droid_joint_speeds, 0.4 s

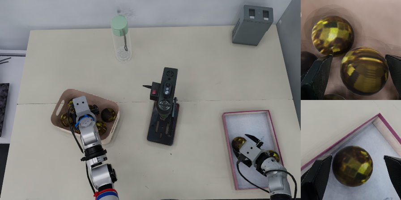R joints -8 -70 14 14 27 -6 38, 315 -284 59, 67 40 -63, 71 -58 40, 68. L joints -60 28 26 46 1 55 3, 440 319 46, 68 27 -69, 37 -93 0, 67. Camera 55 58 1079, 39 0 -92, 3 -100 1

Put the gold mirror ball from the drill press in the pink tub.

[-0.28, 0.18, 0.18, 0.24, -0.19, 0.06, 0.06, 0.15, 0.25, -0.15, 0.01, -1.31, -0.02, 0.56, 0.03, 0.17]
